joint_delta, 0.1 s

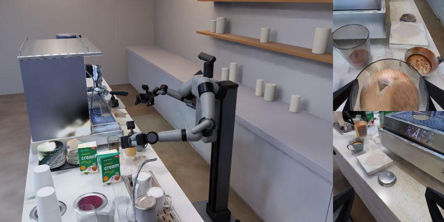R joints 42 39 68 -131 45 23 -81, 371 -350 169, 62 74 -28, 77 -64 0, 89. L joints -25 44 -23 -91 24 4 -74, 551 107 111, 1 -89 -45, -100 -2 1, 76. Torso joints 648. Base. Camera 836 1670 873, -29 -89 -34, -95 31 0

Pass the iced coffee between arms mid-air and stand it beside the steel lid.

L500500501500501500500495 B500500500
